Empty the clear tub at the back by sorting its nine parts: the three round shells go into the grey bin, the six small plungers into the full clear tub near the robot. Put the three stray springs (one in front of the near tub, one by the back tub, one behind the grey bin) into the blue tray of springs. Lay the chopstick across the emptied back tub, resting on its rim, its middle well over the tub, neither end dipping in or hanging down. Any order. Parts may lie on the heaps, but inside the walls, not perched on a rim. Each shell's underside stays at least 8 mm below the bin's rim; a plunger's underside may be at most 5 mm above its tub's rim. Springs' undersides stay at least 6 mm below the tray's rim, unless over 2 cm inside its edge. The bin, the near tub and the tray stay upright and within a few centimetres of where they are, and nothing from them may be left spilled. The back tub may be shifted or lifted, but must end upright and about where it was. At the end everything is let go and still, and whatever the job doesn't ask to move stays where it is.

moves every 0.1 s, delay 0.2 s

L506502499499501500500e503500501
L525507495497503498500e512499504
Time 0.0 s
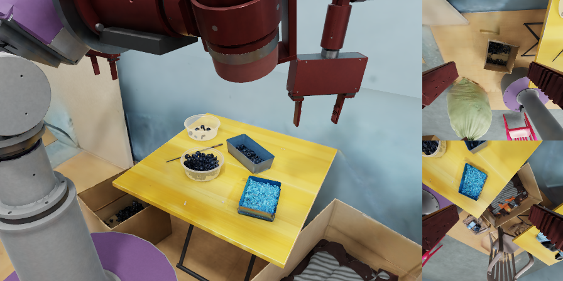C532 R565590419500600500599500514092e596482340 L397601531502600501583499445092e333583504

L547515490495506497500e523497509
L565521485494509497500e534494513
L577525480493510498500e543490516
L585529475492510499500e551485517
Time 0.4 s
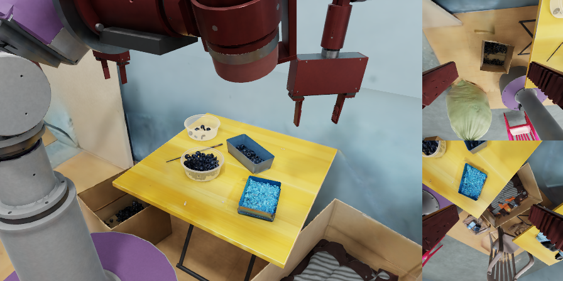C532 R565590419500600500599500514092e596482340 L414608528503600495578495438092e342581508

L585531474494508499500e554480516
L583534474496507501500e558476515
L576535479498505502500e558472512
L568533488501502501500e556469509
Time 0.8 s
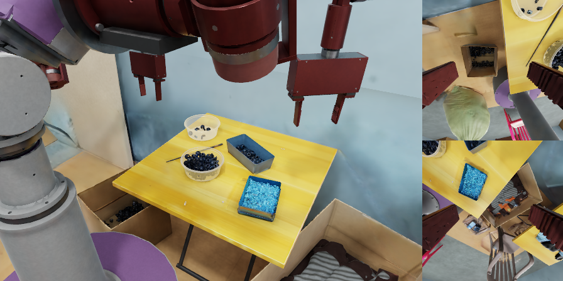C532 R565590419500600500599500514092e596482340 L449623518501599486570490430092e362573514

L560529498504500501500e552468505
L551524508506499501500e549468502
L543517516507498500500e542470499
L534510519507498499500e532476498
